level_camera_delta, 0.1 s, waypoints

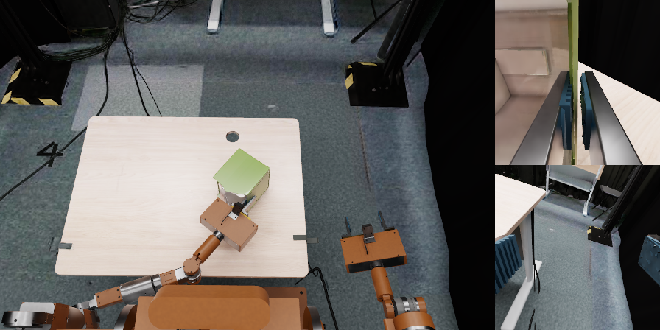R 349 1128 416, 1 36 93, 96 -27 10, 88. L 16 1187 507, 60 14 79, 80 -3 -60, 5. Camera 1274, 0 88 47, 100 0 0

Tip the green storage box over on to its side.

R502501501 L504504501500500500495
